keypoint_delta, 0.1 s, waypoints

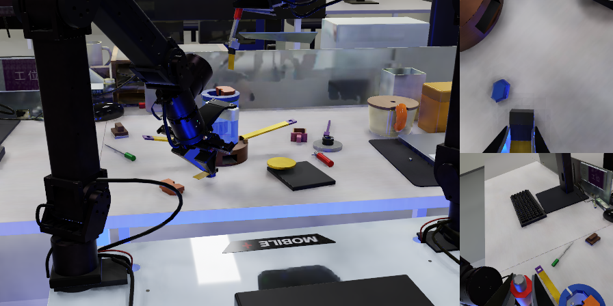R 21 111 1109, -96 27 7, 14 26 95, 13. L -41 403 1008, 29 89 36, 77 1 -64, 17. Camera 437, 0 35 94, 100 -1 0

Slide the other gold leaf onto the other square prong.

R499507500502499513498492489 L470469510541454540567460518
